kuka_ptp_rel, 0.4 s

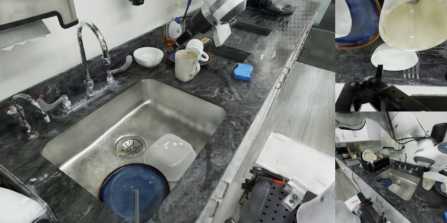R joints -15 21 -13 -112 67 153 -90, 659 -296 145, 63 8 -77, -13 99 0, 88. Camera 210 443 519, 42 -64 -65, -81 -58 5

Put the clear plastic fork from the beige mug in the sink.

PTP_REL {A1 -0.04, A2 1.89, A3 0.40, A4 1.54, A5 0.91, A6 0.31, A7 -0.46}
